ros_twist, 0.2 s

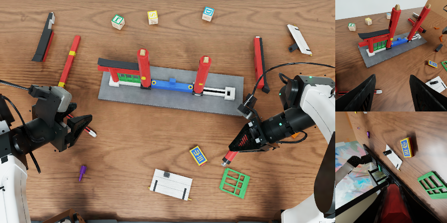R 208 -140 125, -29 77 -56, 7 -57 -82, 19. L 268 232 197, 59 -60 -53, -61 -77 19, 54. Camera 31 37 885, 33 -1 -94, 1 -100 1

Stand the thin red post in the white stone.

right_twist: {linear: {x: 0.010, y: -0.015, z: -0.002}, angular: {x: -0.03, y: -0.23, z: 0.18}}
right_gripper: {position: 0.007}
left_twist: {linear: {x: 0.018, y: 0.085, z: 0.020}, angular: {x: 0.16, y: -0.21, z: 0.08}}
left_gripper: {position: 0.054}
